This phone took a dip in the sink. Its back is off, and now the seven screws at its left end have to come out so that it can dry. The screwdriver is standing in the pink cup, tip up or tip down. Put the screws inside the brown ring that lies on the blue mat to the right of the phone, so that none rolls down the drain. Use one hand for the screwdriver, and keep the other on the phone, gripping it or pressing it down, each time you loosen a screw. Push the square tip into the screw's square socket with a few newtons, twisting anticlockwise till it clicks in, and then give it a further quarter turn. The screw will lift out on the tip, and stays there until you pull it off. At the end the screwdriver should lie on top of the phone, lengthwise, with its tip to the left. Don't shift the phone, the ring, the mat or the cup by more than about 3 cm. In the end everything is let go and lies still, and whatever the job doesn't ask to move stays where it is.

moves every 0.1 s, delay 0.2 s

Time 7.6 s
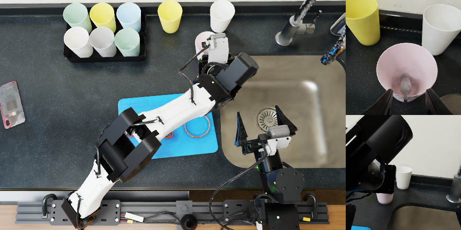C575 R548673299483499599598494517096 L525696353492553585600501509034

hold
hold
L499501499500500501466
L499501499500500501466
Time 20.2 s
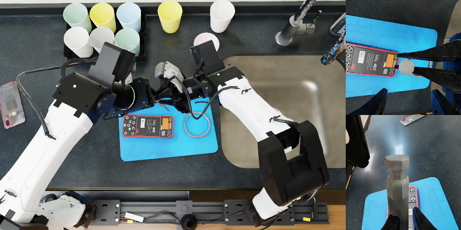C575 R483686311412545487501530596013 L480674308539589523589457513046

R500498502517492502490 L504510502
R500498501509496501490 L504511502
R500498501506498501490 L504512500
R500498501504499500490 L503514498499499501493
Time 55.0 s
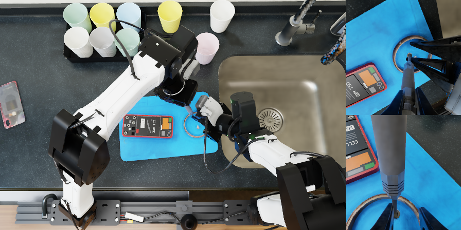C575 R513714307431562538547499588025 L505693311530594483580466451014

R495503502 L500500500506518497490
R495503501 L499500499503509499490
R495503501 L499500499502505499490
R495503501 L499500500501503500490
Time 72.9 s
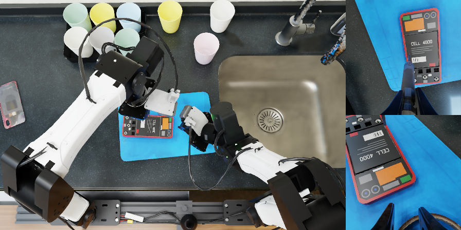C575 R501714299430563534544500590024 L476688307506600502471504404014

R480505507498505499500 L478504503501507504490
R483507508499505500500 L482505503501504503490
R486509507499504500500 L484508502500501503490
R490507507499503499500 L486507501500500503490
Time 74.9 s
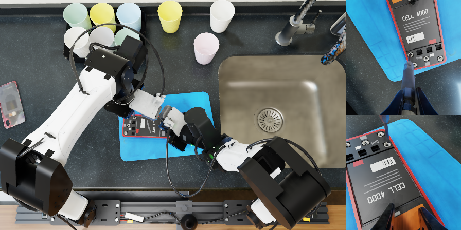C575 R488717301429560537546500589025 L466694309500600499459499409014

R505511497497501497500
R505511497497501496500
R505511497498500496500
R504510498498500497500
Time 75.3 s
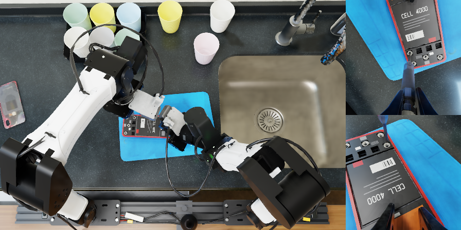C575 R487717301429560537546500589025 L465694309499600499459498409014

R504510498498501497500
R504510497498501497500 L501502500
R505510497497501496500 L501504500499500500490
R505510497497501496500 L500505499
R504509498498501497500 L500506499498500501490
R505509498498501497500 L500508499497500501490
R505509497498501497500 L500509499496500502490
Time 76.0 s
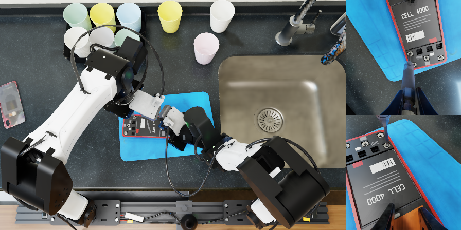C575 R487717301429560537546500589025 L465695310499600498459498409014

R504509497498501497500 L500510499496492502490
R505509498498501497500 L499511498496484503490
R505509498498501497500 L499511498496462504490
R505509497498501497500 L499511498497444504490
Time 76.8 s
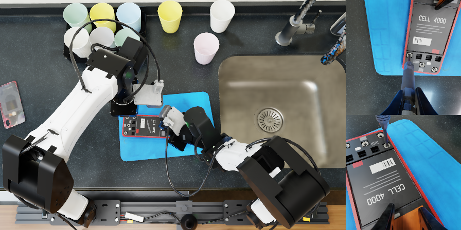C575 R487717301429560537546500589025 L465696309499600497510498401014

R505509497498501497500 L500511498498418505490
R505509498498501497500 L499510498498417505490
R505509498498501497500 L499510497498432505490
R505509497498500497500 L500511496497446504490
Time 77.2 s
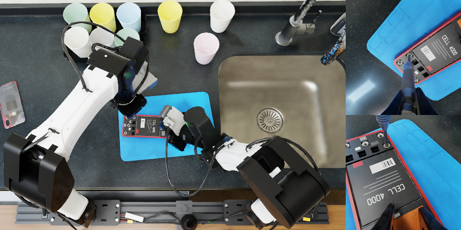C575 R487717301429560537546500589025 L465696309498600497577499436014

R504509497498500497500 L500511496497443504490
R504509497498501497500 L500511496497434504490
R505509498498501497500 L500511496497425505490
R505509498498501497500 L500511496498421505490
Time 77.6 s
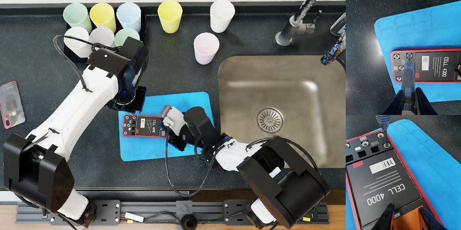C575 R487717301429560537546500589025 L465696309498600496599502490014

R505509497498501497500 L500511496498419505490
R504509497498501497500 L500511496498418505490
R505509497498501497500 L500511496498417505490
R505509498498501497500 L500511496498417505490
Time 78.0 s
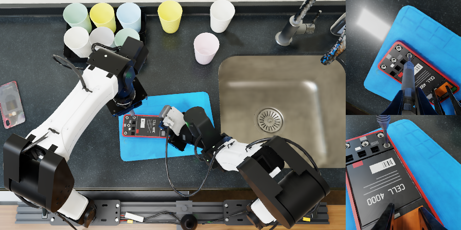C575 R487717301429560537546500589025 L465696309498600496580504560014

R505509497498501497500 L501502497500439502490
R505509497498501497500 L501493499502462499490
R505509498498501497500 L501486499505480498490
R505509497498501497500 L502478499508490497490
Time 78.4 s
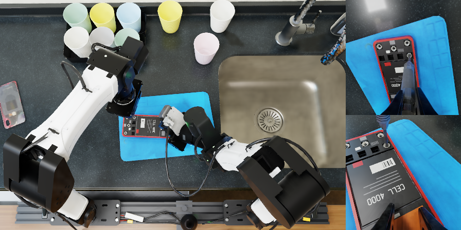C575 R487717301429560537546500589025 L465696309498600496523505597014

R504509497498500497500 L501467499511494495490
R505509497498501497500 L501458499514496493490
R505495498498501497500 L501468499512521497490
R505482497498501497500 L501480498509546501490
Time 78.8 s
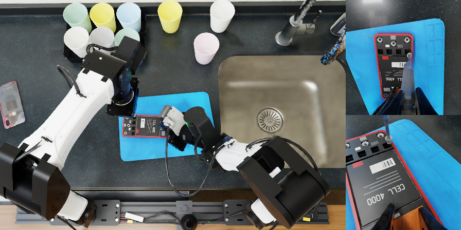C575 R487717301429560537546500589025 L465693309500600500513500599014

R514476500 L501491499506565506490
R519470505503500501500 L501493499506576507490
R526469511505499504500 L509493501504561504490
R532468514507498506500 L517493503503544500490
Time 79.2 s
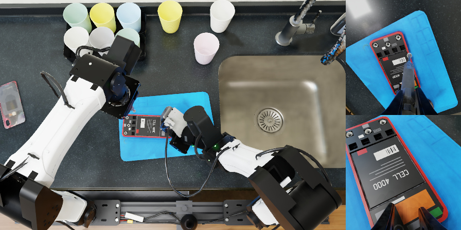C575 R491717298434568533548503588025 L465686309504600508550491586014

R534473510507496506500 L524493505501529496490
R534478505506494506500 L530493507499523494490
R534479503507492506500 L535493506499520493490
R534479504507492506500 L537493504499519493490
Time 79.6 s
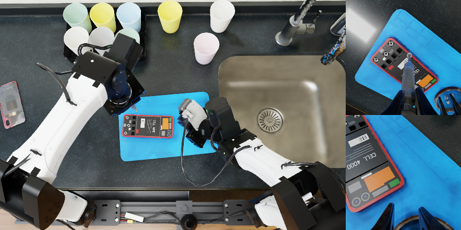C575 R503713303437568537553503585025 L466686310505600507580492559014

R526484504508491506500 L542494503498521491490
R518489507510491506500 L547494503497523490490
R504494506510491506500 L551495501497525489490
R496500504507493505500 L552496499497525488490
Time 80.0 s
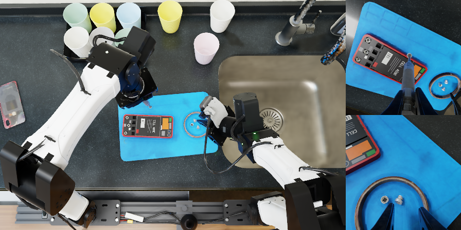C575 R518713304436568536553505585025 L477687313513599503590487542014

R493497502506494504500 L552496497497525488490
R495494500504496504500 L551496496497525488490
R496491501505496504500 L538495494498519490490
R497490501504497504500 L534496493498517491490
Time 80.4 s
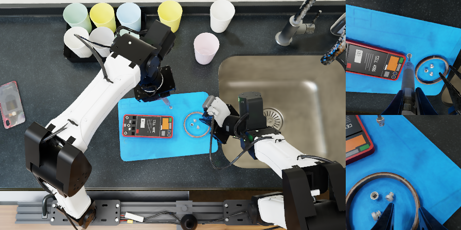C575 R519715305435567536550503587025 L489688315520598496595481523014

R496490501504497504500 L532496493498515492490
R496490501504497504500 L533498493499515492490
R497491501504497504500 L529498491499513493490
R498493500503498503500 L524498492499511494490
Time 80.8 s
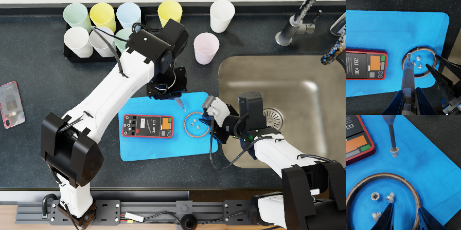C575 R519715305434566535549502587025 L499690315526596489596474506014

R499494501 L521497493500509495490
R500495501 L518499493500507496490
R501496502 L518499493500507497490
R501498502 L518500493500506497490
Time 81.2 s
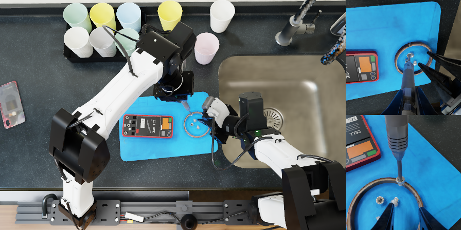C575 R518714305431563535546502589025 L503692313528595485596472498014

L518501494500506497490
L517499495501506496490
L515496496501505496490
L513495496500504496490
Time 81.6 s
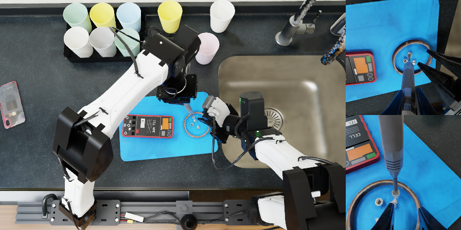C575 R518713305430562536546501589025 L505694312527595483596472494014

L512495496500503497490
L511495496500502497490
L511495496500502497490
L510495497500502497490
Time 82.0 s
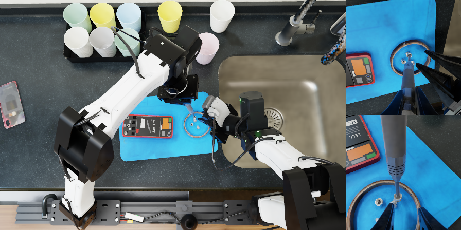C575 R518713305430562536546501589025 L506695312527595483595471492014

L507496499
L503498500
hold
hold
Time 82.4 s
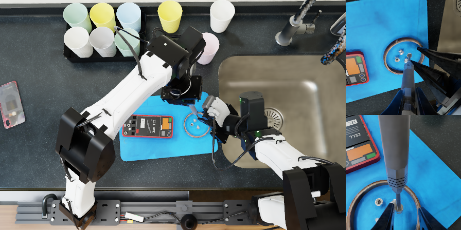C575 R518713305430562536546501589025 L509694311529594483595469491014

hold
R496504502 L500500501508522497490
R492508504 L500500501515544493490
R492510503 L500500500521562490490
R493514498495500499500 L499500500524571488490
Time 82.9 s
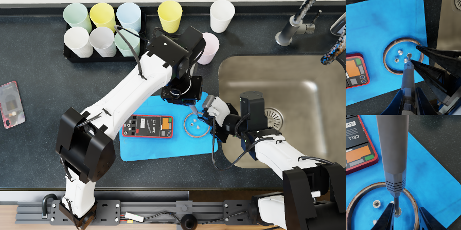C575 R518712306430562537547500589025 L509694311530594483594468487014

R495511498496501499495 L499500499518554491490
R497509498496501499495 L499500500511533495490
R497508497496500499500 L499500499505516498490
R498508496496500499500 L499500500503508499490
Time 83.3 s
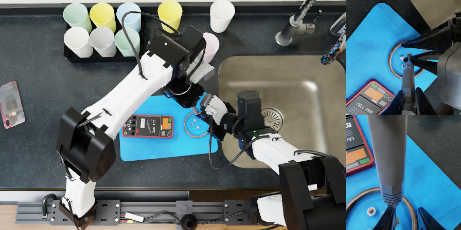C575 R516713308431561538547498588022 L509693311530594483562467429014

R498508496496500499500 L498500499501504500490
R497508496496500499500 L498501499
R498506497497500499486
R499504498498500500486
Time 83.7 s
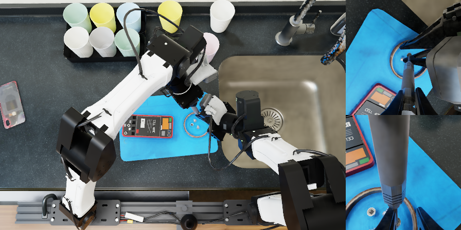C575 R516714308431561538547499588021 L509693311530594483553469421014

hold
hold
hold
hold
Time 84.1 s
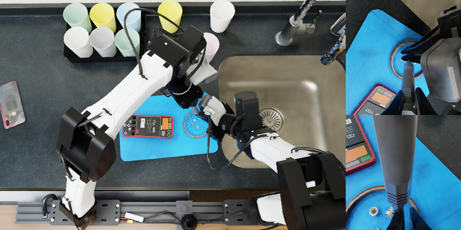C575 R515715307431562537547500588008 L509694311530594483553469421014

L498495499501499500490
L498490499502499499490
L497484499503499499490
L495478498505499498490
L495472499507499498490
L493467498508499497490
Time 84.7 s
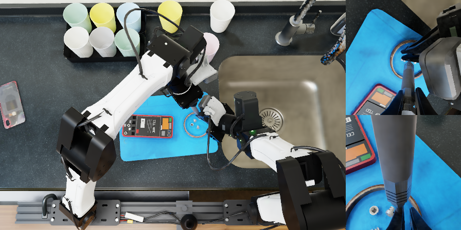C575 R516716307431563536547501588008 L509693311530594483553469421014

R500499500500500500519 L482473499511506499490
R500499500500500500519 L472481500513513502490
R500498500500500500510 L463488501514519505490
L459492502515522506490
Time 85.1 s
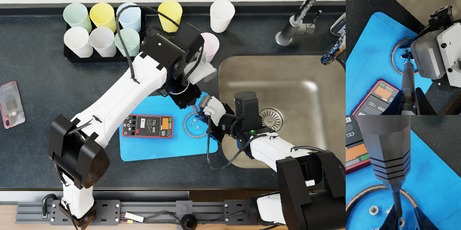C575 R516716307431563536547501588015 L508688311532594487551472419014

L456494504515523507490
R500498501 L455493503515524507490
R500498501 L456493501514525507490
R500498501 L456494500514526508490
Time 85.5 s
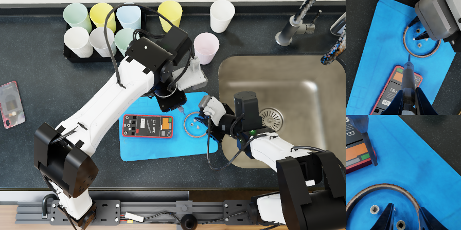C575 R516716307431563536547501588025 L498687310524597493532485406014

R500498501 L456495499513526509490
R500498501 L456495498512526509490
R489493499 L456495497511526509490
R479489496 L456496496510526510490
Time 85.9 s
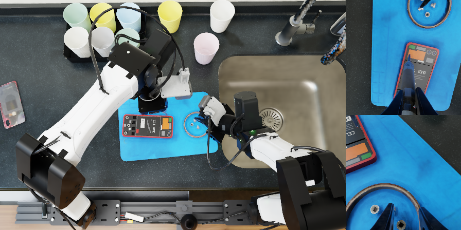C575 R516716307431563536547502588025 L486687309516599497508496400014

R468491493 L459497497509525509490
R464495494 L462499499507523509490
R469500495499504499500 L467499500506520508490
R471503496499506499500 L469502503504518506490
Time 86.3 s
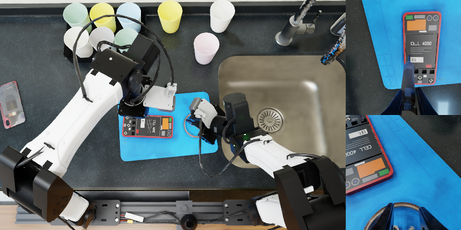C575 R507713304429562534543500590025 L475687307508600501483502402014

R472504498499506498500 L471504504503515505490
R475508497498506498500 L474504505503513504490
R483508501498506498500 L480502505503510503490
R486508505499506499500 L484503504502506502490
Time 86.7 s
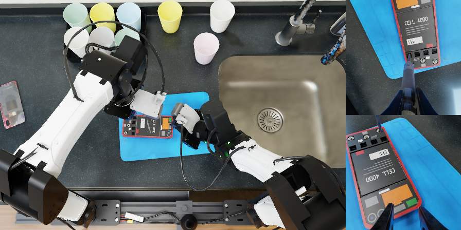C575 R496711301428561534543500591025 L467688307503600501467502406014

R487509506500505499500 L486504504501503502490
R488510505500504499500 L488506503
R492508506500503499500 L490506503
R496508507501503499500 L490507502
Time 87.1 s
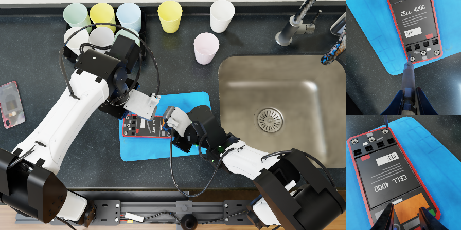C575 R490714299430563534545501590025 L464690309502600501459501409014

R497508507501503499500 L489508502499499502490
R498510506 L488509502
R499511505 L489510502
R499512504 L490511502498499502490
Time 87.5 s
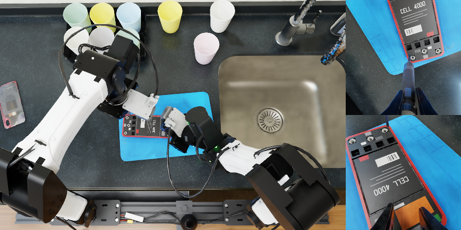C575 R489716299430563535546502589025 L463691309502600501458501409014

R499511503 L491510501
R501511502 L492508501
R502511500 L492506501
R502511500 L493505501
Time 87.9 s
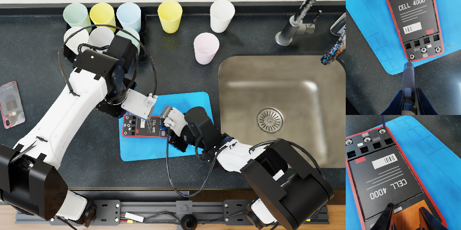C575 R488717300430561536546501589025 L462693309501600499458500409014

R502511500 L493505501
R502511500 L493505501
R503511499499501497500 L494504501
R504511499499501497500 L496503500
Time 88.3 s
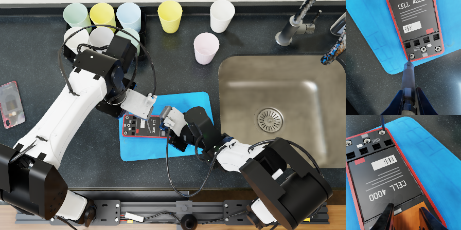C575 R488717301429561536546501589025 L461693309501600499458500409014

R504510498498501497500 L498502500
R505510498498501497500
R505509498499501497500
R505509498499501497500
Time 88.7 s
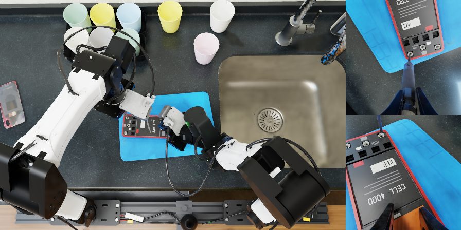C575 R487717301429560537546500589025 L460694310500600499459499409014

R505510497498501497500
R505510497498501496500
R505509497498501496500 L500502500
R505508498499501497500 L499504500499500501490
R505508498499501497500 L499505500498500501490
R505508498499501497500 L499506500497500501490
R505508498499501497500 L500507499497500501490
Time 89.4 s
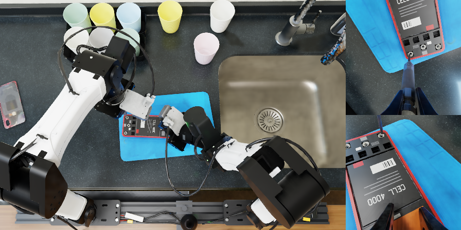C575 R487717301429560537546500589025 L460695310500600499459499409014

R505508498499501497500 L500508499497500501490
R505508498499501497500 L499509499496492502490
R505508498499501497500 L499511498496484502490
R505508498499501497500 L499511498496462503490
